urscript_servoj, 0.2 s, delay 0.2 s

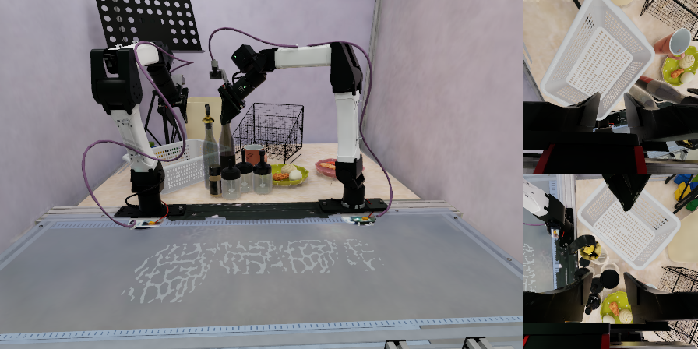R joints 55 96 95 -42 -24 -23, 210 91 244, 3 78 -63, 100 -4 0, 62. L joints -5 70 78 -65 8 -3, 263 257 234, 52 -20 -83, -11 -98 16, 46. Camera -816 3 429, 93 -3 -36, -4 -100 -1
servoj([0.9590, 1.6801, 1.6527, -0.7307, -0.4226, -0.3947]) # right
rq_move(71) # right
servoj([-0.0862, 1.2178, 1.3586, -1.1337, 0.1447, -0.0597]) # left
rq_move(119) # left

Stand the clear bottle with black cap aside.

servoj([0.9601, 1.6757, 1.6426, -0.7160, -0.3995, -0.3612]) # right
rq_move(72) # right
rq_move(122) # left
